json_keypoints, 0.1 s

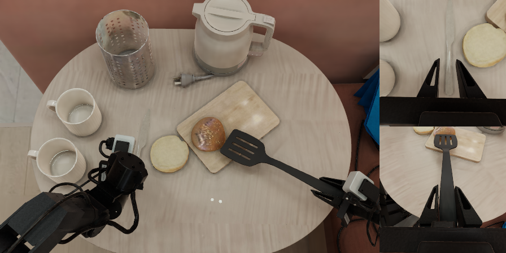R 266 -274 102, 46 72 -51, 85 -53 1, 25. L 333 148 47, 66 -10 -74, -16 -99 0, 29. Camera 73 9 1004, 34 0 -94, 1 -100 0
{"right": {"points": [211.1, -360.9, 163.6, 247.7, -262.2, 101.9, 285.3, -285.9, 102.3]}, "left": {"points": [254.0, 160.5, 135.8, 329.4, 124.0, 46.5, 337.1, 172.0, 46.5]}}

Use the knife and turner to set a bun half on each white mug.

{"right": {"points": [210.9, -360.8, 163.6, 257.8, -268.6, 102.0, 274.8, -279.3, 102.1]}, "left": {"points": [253.9, 156.0, 130.7, 329.1, 119.9, 40.9, 336.4, 169.3, 41.0]}}
